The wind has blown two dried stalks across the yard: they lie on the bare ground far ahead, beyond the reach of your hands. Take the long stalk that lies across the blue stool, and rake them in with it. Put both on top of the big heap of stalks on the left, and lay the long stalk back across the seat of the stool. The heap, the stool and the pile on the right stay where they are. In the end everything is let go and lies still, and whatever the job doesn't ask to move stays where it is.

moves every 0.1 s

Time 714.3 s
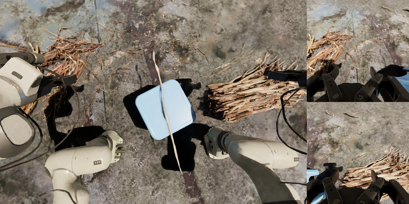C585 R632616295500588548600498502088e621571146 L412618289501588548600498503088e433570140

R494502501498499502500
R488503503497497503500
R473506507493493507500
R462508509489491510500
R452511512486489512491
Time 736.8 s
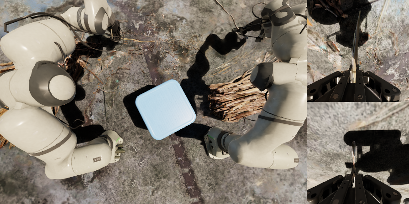C585 R668707409470589535427502432005e634606286 L442691381507599509524489596013e418579267

R486500491500496499495 L447474471499513499490
R485500490500495499495 L445474471500513500490
R482500489500495499495 L446473470500512500490
R481500487500494500495 L447474469499513499490
R480500487500494499495 L447476470499513499490
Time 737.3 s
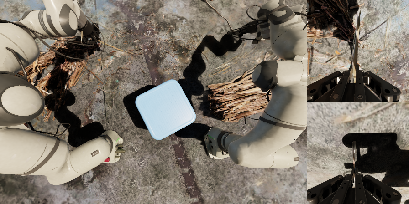C585 R659706403468589531434502425005e630599284 L412679367509599507547490588012e407566254

R479500487499493499495 L445481471500513499490
R479500486499493499495 L445486470500514500490
R479500486500493499495 L445493469499514500490
R479500485500493499496 L444496470499514500490
R478500486500493499495 L443499470500514499490
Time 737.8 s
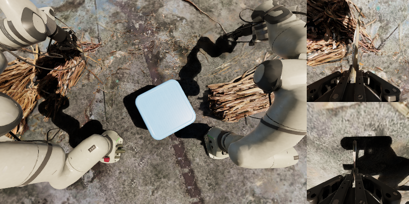C585 R647706396466590526444502417005e625592282 L380675353511599504568490573012e400561244

R478500486500493499495 L443499469500514499490
R479500485500493499496 L443499469499515499490
R479500485500493499495 L444498470499515500490
R479500485500493499496 L443499472500514500490
R479500486500493499496 L441500471500514500490
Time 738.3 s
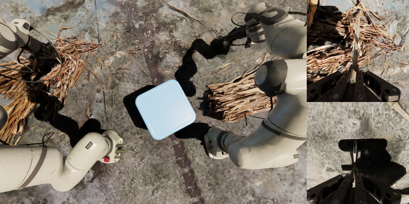C585 R636706389464591520456503410005e621586280 L348676337511599502585489552012e391562238

R479500485500493499496 L441500471499515500490
R479500485500493499496 L442499472499515500490
R479500485500493499496 L443499472499514499490
R480500486500493499496 L442499471499514499490
R480500486500493498496 L440499472499515500490
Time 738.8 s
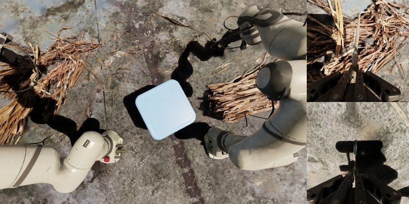C585 R625706382463592515468503405005e617581277 L315677321511599498596489528012e379569236

R480500486500493498496 L441499473500515500490
R479500485500493499496 L443501473500514499490
R480500485500493499496 L443502472499513499490
R481500485500493499496 L446509475499511500490
R479500485500493499496 L450514478499509500490
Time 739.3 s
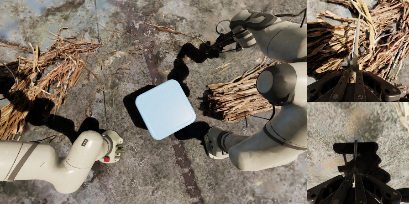C585 R615706375464593510480502402005e613577274 L287680308511599496599490506012e368581235

R478500484500493499495 L458522481500506500490
R479500484500492499495 L465525484500504499490
R479499484501492499496 L478522490
R479500485501493499496 L486517494
R479500484500493498495 L495507498
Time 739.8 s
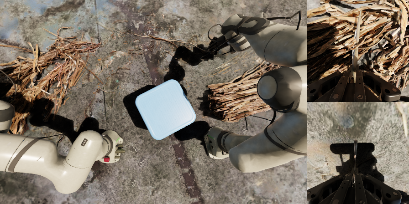C585 R603706366464593504495503400005e609573270 L271695301511599495599489500012e359599237

R479500484500492498495 L499503499
R484500488501494499495
R490500491501496500496
R497498499500502500495
R498496505500506500495
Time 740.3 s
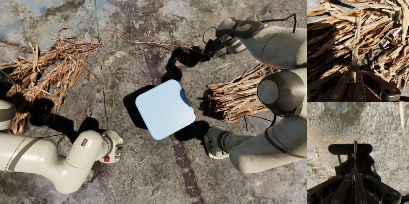C585 R597706362466594503499502400005e607571268 L271695301511599495599489500012e359599237

R499496508501508500495
R499497507501508500495
R499499503500504500495
hold
hold
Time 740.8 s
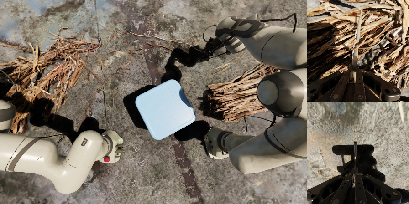C585 R597705365466594506491503400005e607571267 L271695301511599495599489500012e359599237

hold
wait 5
L500499500500501500518
L500499500500501500518
L500499500500500500518
L500499502500500501510
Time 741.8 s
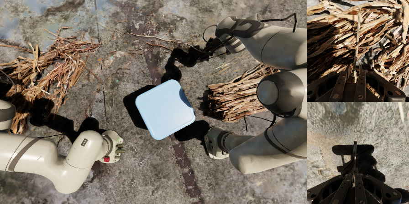C585 R597705365466594506491503400005e607571267 L271695300511599494599489499029e359599237

L500499502
hold
hold
hold
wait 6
L500493500
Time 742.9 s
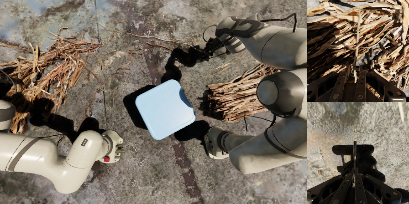C585 R597705365466594506491503400005e607571267 L271695300510599494599490499030e360599237

L501487500
L511476503500498499500
L521470506500497499500
L538469512500495500500
L550472515500493500500
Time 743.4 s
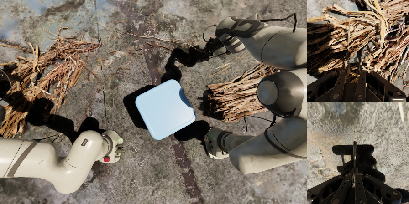C585 R597705365466594506491503400005e607571267 L282681304511599495599490505030e366585236

L560480518500492500500
L561484519500491500500
L563492520500490500500
L564497520500490500500
L565503520500489500500
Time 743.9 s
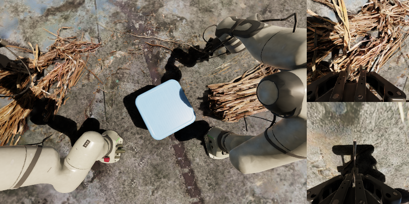C585 R597705365466594506491503400005e607571267 L312675314512599496597490521030e381567234

L565506521501488500500
L565507522501488500500
L564507521500488501500
L564506521500488501500
L565506522500487500500
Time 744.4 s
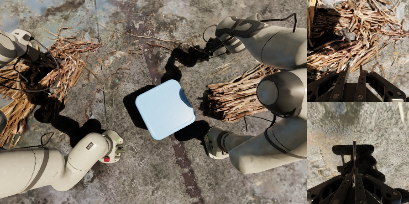C585 R597705365466594506491503400005e607571267 L351678327511599498589490545030e396558236

L565507521500487500500
L564507521500488500500
L565506522500488500500
L564506522500488500500
L563506522500488500500
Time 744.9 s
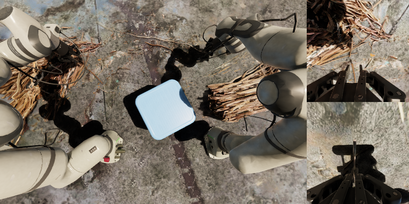C585 R597705365466594506491503400005e607571267 L386682338511599500576491564030e407556240

L564506522500488500500
L564506523500488500505
L564507524500488500505
L563508524500488500505
L562508524500488501500
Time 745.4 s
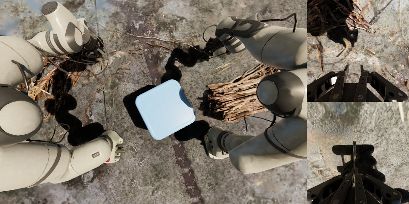C585 R597705365466594506491503400005e607571267 L422685350511599503559491580035e416558247

L563507524500488501500
L563507524499488501500
L562507525499488500500
L562507525499488500500
L563507524500488501500
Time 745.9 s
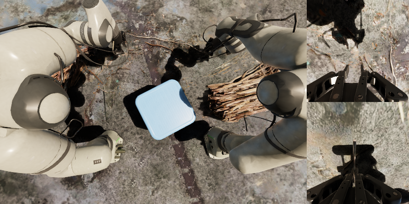C585 R597705365466594506491503400005e607571267 L457689361511599505539491592036e427566257

L563507524499488501500
L563507525499488501500
L561508526499488501500
L563507525500488501500
L564507524499488501500
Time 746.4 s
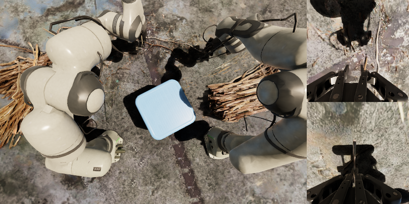C585 R597705365466594506491503400005e607571267 L493693373509599506517492598036e443580267

L556506523499489501500
L549506522499491501500
L532504516500494501500
L520502510500496501500
L506500505
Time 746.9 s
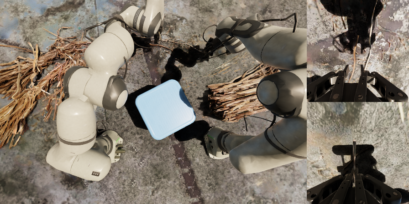C585 R597705365466594506491503400005e607571267 L512695380507599507504493600036e456596272

L500499502
hold
hold
hold
L502507500500503500500
L504515499500506501500
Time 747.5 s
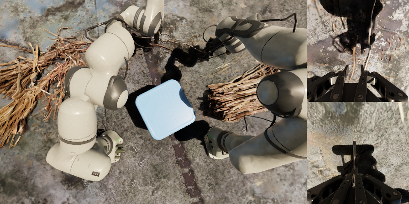C585 R597705365466594506491503400005e607571267 L512697380507600506507493600036e456598272

L507526499500508501500
L509531500500509501500
L505527501500506500500
L502520502
L500511502
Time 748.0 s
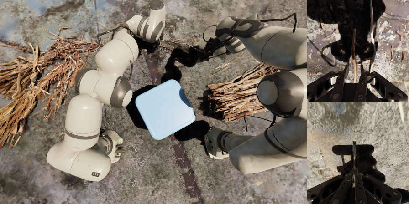C585 R597705365466594506491503400005e607571267 L515710379506600505517494598036e458606274

L501508502
L501505502501500500464
L501502501501500500464
L500501500500500501466
L499501500500500501476
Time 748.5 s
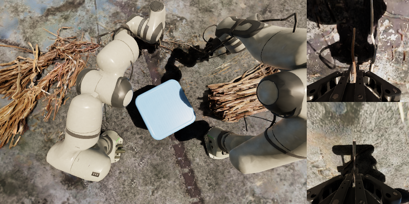C585 R597705365466594506491503400005e607571267 L515711379506600506517493598011e458608274

L500501501500500500485
L500501501500500500493
L500501500500500500494
L500501500500500500495
L500501500500500500495
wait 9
L499494499
L498488498
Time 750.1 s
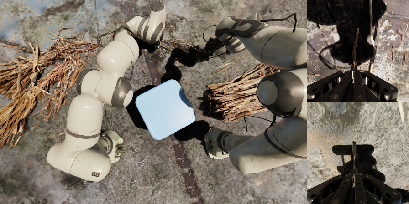C585 R597705365466594506491503400005e607571267 L515711380506600506517493598004e457606274

L487476494500502500496
L477467490500504500496
L459466484500506499496
L450470480500508499496
L443475478500509499496
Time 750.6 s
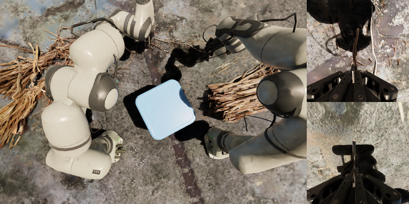C585 R597705365466594506491503400005e607571267 L496697374506600506527493596004e448585269

L442475478500509499496
L442475478500509499496
L442475477500510499496
R499493500 L442475477500510499496
R498487499501499500495 L443475478500510499496
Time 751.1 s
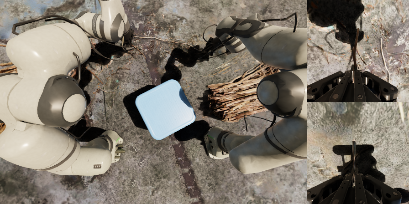C585 R597705365466594506491503400005e607571267 L467686365507600504542493591004e434567259

R496471496502497499495 L442475478500510499496
R494460494502495498495 L443475478499509500496
R490447493501492499495 L442479477499510500496
R488442493500489499495 L442483478500510499496
R488439493500485499495 L440490477500510499496
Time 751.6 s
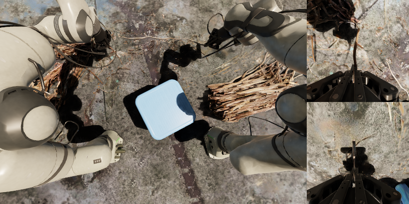C585 R591679363466594504507507401005e608559256 L430675354508600503559493580004e423557246

R486439494500483499495 L439494476500511500496
R485440494499483499495 L440497477500511500496
R486441495499483499495 L439499477500511499495
R485440495499482500495 L438499477500511499495
R485439495499482500495 L440499477500511499495
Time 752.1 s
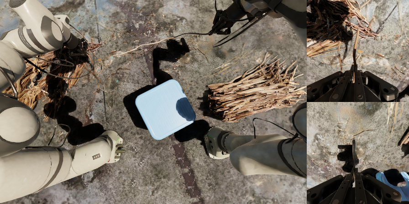C585 R582646360467594493540507409005e611554248 L396675343508600501574493567005e415554240

R485449494501483500495 L441498478500511500495
R483458492504483502495 L440499478500511500495
R478477486508483505495 L439499478500511500495
R476488483511484507495 L438499479499511499495
R473500480513485509495 L439499480499511499495
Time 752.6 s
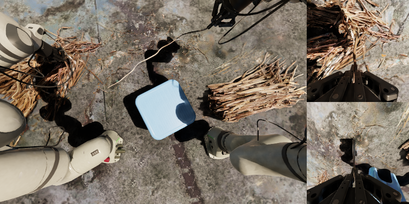C585 R571630354461592494566523429005e612550241 L362676331509600499586493550005e407555238

R471505478514485510495 L439499480500511500495
R471507478514485511495 L439500480500511500495
R471506478514484512495 L439500479499511500495
R471505479513484514495 L438499481499511499495
R471505479511485515495 L438498481500511499495
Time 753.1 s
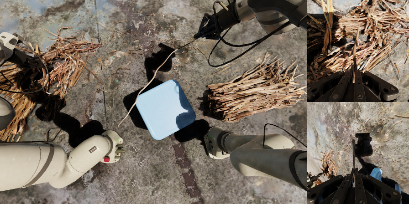C585 R555632343442581500574554460005e615546230 L327677320508600498595493532005e394561240

R472505479510485515495 L439500480500511499495
R471504479510484515495 L440502481500510500495
R471504478509484516495 L444509483500508500495
R471504478507484516495 L447515484500507500495
R471505479506484517495 L456523486499505499495
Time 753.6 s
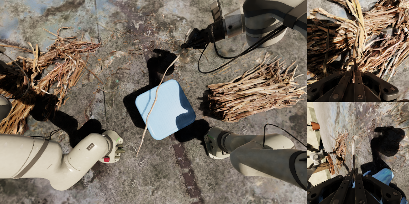C585 R539634331421561491562578493005e614546231 L296684310507600497598493517005e380573242

R470504480505484517495 L463526490499503499495
R471504480504484517495 L477522495
R472503480503484517495 L485517497500502500495
R472503479502484518495 L495509499
R472504479501484518495 L499504500
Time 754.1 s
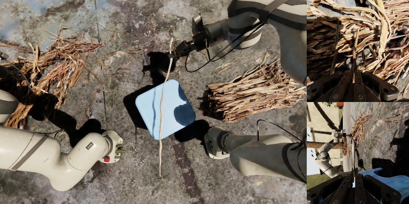C585 R523636319412534468531594513005e609552243 L287695307508600496599493514005e372584244

R472504480500484518495
R471504480499484518495 L501497500
R475503483498485515495 L501497500
R479503485498487513495 L501497500
R486500491499491509495 L501497500
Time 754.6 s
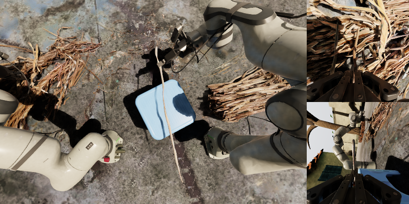C585 R510638309417508444499599515005e602563258 L287695307508600496599493514005e372584244

R492500494499495505495
R498499498
R500498498
hold
hold
hold
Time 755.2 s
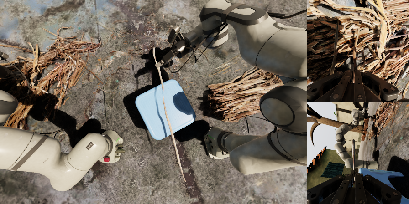C585 R508638309419505442495599515005e601566261 L287694307508600496599493514005e373583244

R500505499 L500500500500500500529
R500510499 L500500500500500500529
R500520499 L500500500500500500528
R500527499 L500500500500500500519
R500525500 L500500500500500500511
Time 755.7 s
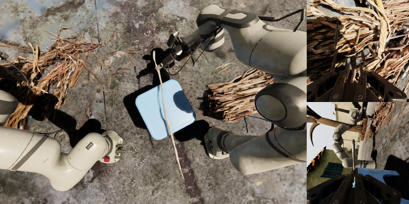C585 R508647308419505442496599514005e600568263 L287694307508600496599493514033e373583244

R499518501
R500509501
R500506500
R500503500
hold
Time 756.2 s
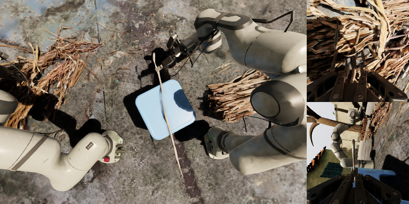C585 R508650308419505442495599515005e599571265 L287694307508600496599493514034e373583244

hold
hold
R500501500500500500537 L500494500
R500501500500500500537 L500488500
R500501500500500500536 L503472499
R500500500500500500527 L505461498
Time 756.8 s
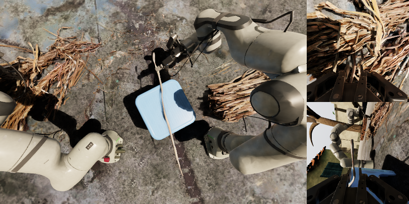C585 R508651308419505442496599515028e599571266 L287686307508600496599493514034e375579243

R500499500500500500519 L514450495
R500500500500500500510 L521446492
R504500502 L525450491500499500507
R507499505 L524454490500499500507
R517497512 L517471493500500500506
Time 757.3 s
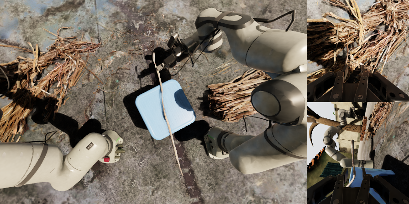C585 R510651310418505442496599515043e601571266 L298660303508600496599493514041e385564236

R524496516 L510482496
R535492522 L503496499
R540487523
R541483523
R539483520
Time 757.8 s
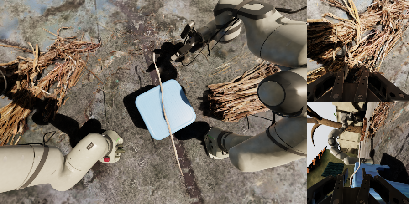C585 R530645321418505443496599515043e608572269 L300657302508600496599493514041e387562234

R526488513
R516493508
R504498502
hold
hold
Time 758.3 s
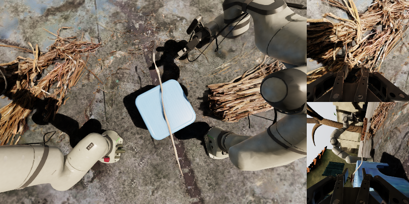C585 R536642325419505442495599515043e610573270 L300657302508600496599493514041e388562234

hold
hold
hold
hold
hold
hold
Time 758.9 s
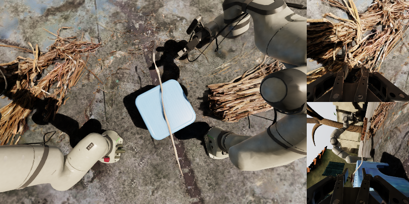C585 R536642324419505442495599515043e610573270 L300657303508600496599493514041e388562234

hold
hold
hold
hold
hold
